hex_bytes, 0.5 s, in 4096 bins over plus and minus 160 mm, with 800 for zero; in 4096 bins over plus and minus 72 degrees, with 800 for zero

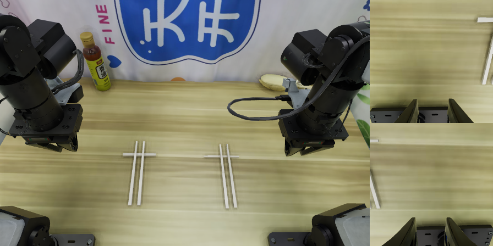R 233 419 251, 3 100 -3, 100 -3 1, 28. L -228 410 250, 0 100 0, 100 0 2, 27. Camera 555, 2 80 60, 100 -2 0

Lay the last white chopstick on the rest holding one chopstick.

7FE8027FA8067F780DB64800800800800800800B98
